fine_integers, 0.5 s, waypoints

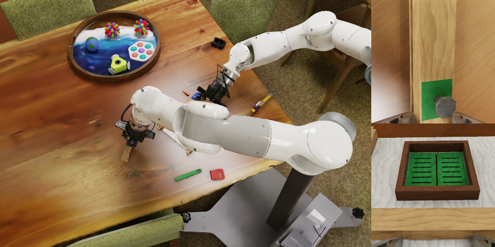R 454 129 18, -2 85 -53, 100 3 0, 43. L 558 402 46, 28 18 -94, 78 52 33, 22. Camera -33 693 1204, 36 -36 -86, -71 -70 0
45366,12938,1772,-15800,-16314,-8759,4317,55830,40248,4609,13871,25979,4439,2236

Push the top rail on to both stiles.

45388,12914,1766,-15797,-16317,-8766,4374,50062,34080,4745,6124,29815,5103,0
